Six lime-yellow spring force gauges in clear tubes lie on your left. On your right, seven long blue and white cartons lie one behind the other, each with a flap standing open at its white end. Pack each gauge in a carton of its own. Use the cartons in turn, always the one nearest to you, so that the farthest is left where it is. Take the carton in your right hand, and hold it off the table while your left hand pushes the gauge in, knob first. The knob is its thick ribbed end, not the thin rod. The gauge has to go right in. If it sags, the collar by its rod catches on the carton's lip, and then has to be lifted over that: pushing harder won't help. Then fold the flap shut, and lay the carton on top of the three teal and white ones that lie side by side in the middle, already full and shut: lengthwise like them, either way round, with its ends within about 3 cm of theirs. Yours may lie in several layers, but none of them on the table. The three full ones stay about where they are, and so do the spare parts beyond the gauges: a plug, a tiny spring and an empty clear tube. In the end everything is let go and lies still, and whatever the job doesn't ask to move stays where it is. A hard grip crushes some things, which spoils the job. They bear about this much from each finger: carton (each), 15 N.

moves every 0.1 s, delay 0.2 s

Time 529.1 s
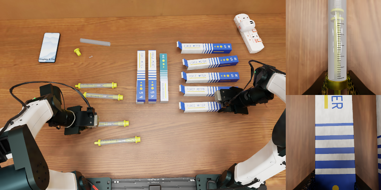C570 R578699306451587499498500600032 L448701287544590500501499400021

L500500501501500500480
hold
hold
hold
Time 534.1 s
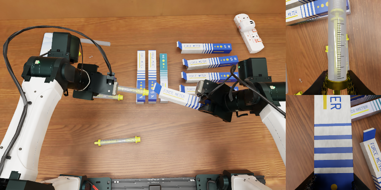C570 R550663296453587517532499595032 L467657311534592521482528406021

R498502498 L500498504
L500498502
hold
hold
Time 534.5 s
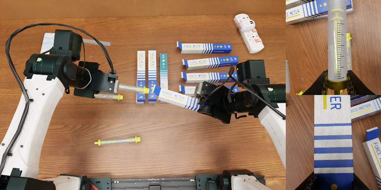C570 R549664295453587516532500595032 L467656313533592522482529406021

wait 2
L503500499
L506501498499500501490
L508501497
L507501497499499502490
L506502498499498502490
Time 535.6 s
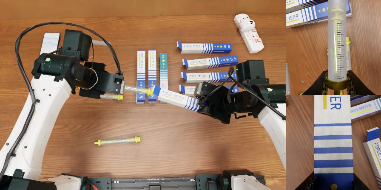C570 R549664295453587516532500595032 L471656312531593521482527406021

L507501497
L505501498499498501490
L505501497
L505501497
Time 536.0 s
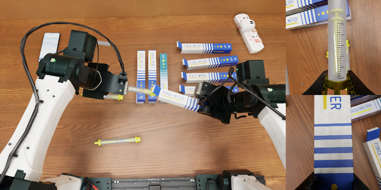C570 R549664295453587516532500595032 L474657311530593521482527405021

L506501497499498501490
L506501497
L505501497
L504501497499497502490
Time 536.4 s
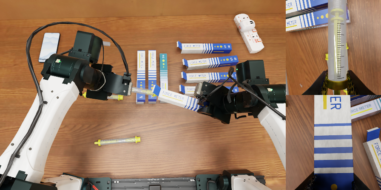C570 R549664295453587516532500595032 L476657310529594520482526405021

L504502497499495503490
L504502497499494503490
L502502498499493503490
L503502498499494502490
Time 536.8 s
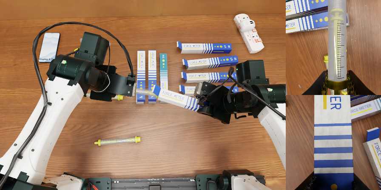C570 R549664295453587516532500595032 L479657309527594520484525404021

L503501497499495502490
L503501497499496502490
L504501497499497501490
L504501497
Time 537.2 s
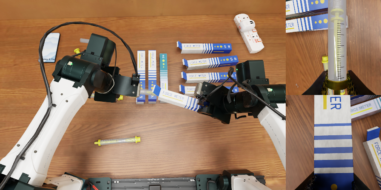C570 R549664295453587516533500594032 L481657308525595520488524404021

L505501497
L503501498
hold
hold
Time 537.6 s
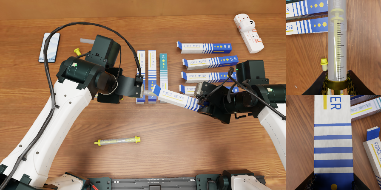C570 R549664295453587516533500594032 L483657307525595520488523403021

L498501500
L498501500
L498501500
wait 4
L504504506501506497508
L510507512502512494500
L518511511500516491500
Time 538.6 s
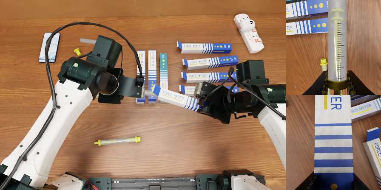C570 R549664295452586516533500594032 L483658308525595520487524404021

L524513507497517488500
L532511502497516486500
L536509500497516485500
L539506497498515486500
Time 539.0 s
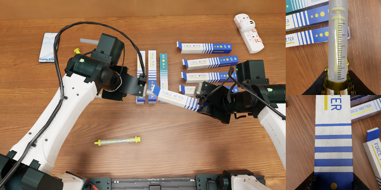C570 R549664295452586516532500595032 L488662311532593516479523405021

L542505494498514486500
L537502492498511489500
L530501491497508491500
L520500492497506494500
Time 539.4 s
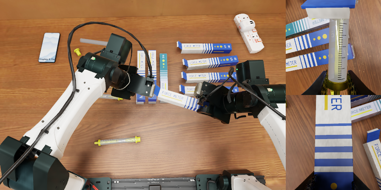C570 R549664295452586516532500595032 L498665312542590511472525407021

L514499494498504495500
L510497496499504494523
L508497497499504494523
L503498497496505489512
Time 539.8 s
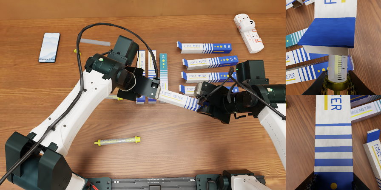C570 R549664295452586516532500595032 L501666311544589509471524407037

L498499498494506485500
L493501499492507481500
L492504498491507480500
L494505495491508478500
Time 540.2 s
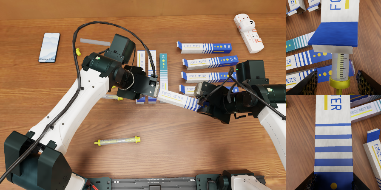C570 R549664295452586516532500595032 L500665312553585505473523407043

L496504492491508477500
L496504491490508477500
L496503491491508476500
L496502493492507476495
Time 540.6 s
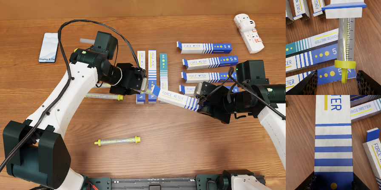C570 R549664296452586516532500595032 L497666313568573497474520405043

L496499495493506475495
L496497496494505475500
L496495499496504475500
L498492502500503480500
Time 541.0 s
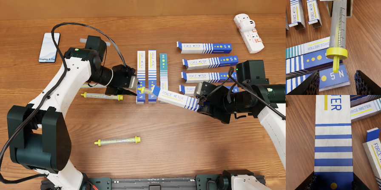C570 R549664296452586516532500595032 L494669311580558486475512404039

L500489504503503482500
L501489504503503483500
L503491503504503486500
L506494503506503489500
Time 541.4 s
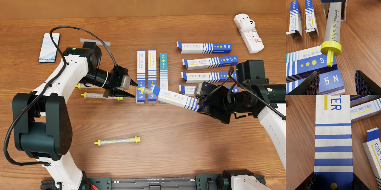C570 R549664296452586516532500595032 L494668311587545481474510404039

L508493502507503492500
L508493502506502494500
L506494502505501495500
L505494501504501495500
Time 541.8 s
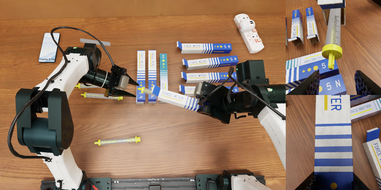C570 R549664296452586516532500595032 L494668311589541481473515405039

L504494499502501495500
L503494499502501495500
L503494500503501495500
L503495500502501496500
